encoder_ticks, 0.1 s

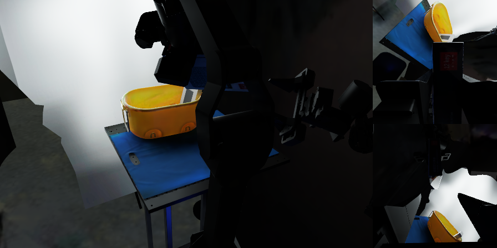R joints 33 60 12 69 -23 -33, 224 -26 289, 51 79 34, 51 -59 62, 79. L joints -5 84 117 -86 23 -57, 290 154 387, 52 -45 -73, 49 -55 68, 28. Camera -239 433 556, 78 -40 -48, -46 -89 0
2421,2731,2189,2835,1787,1675,79,1986,2999,3380,1067,2314,1400,28

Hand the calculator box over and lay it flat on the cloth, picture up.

2421,2731,2189,2835,1787,1675,79,1986,2999,3380,1067,2314,1400,0
